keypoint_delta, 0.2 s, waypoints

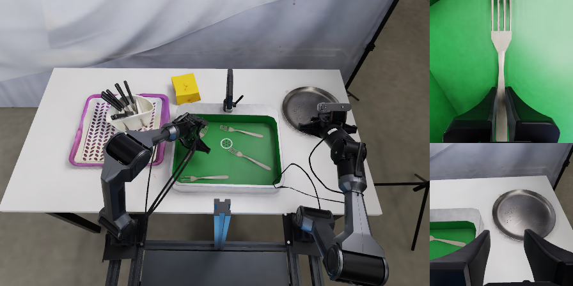R 332 708 460, 5 60 80, 100 -1 -6, 39. L -90 952 492, 4 98 20, 86 7 -50, 10. Camera 974, 0 88 47, 100 0 0

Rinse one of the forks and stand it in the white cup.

R500500500495500500504500500 L499494498492499505509500495
